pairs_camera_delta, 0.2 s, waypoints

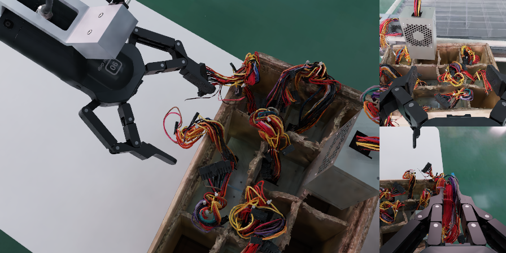R 193 -15 461, -48 -42 77, 58 -81 -8, 16. L 8 1 573, 81 53 25, -45 84 -31, 95. Camera 999, 0 -35 -94

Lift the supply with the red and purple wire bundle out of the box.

R: position x=-54 y=-8 z=-29 rotation rx=-0.3 ry=+1.9 rz=-2.9 grip=-16 | L: position x=+0 y=+0 z=+0 rotation rx=+0.1 ry=+0.1 rz=+0.1
